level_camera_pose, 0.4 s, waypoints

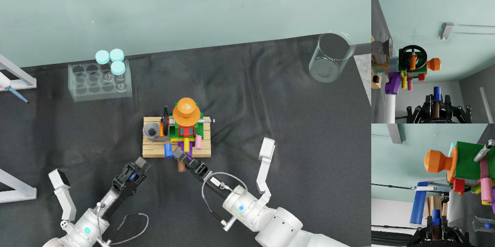R -11 912 371, -77 -3 64, 8 99 14, 15. L -95 928 353, 63 -20 75, -17 -98 -12, 24. Camera 1083, 0 90 44, 100 0 0
R497728343423497564508599514015 L476732338563480575483402488024

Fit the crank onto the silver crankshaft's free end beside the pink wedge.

R511723351417517553540584536000 L471730337557505582529405486025
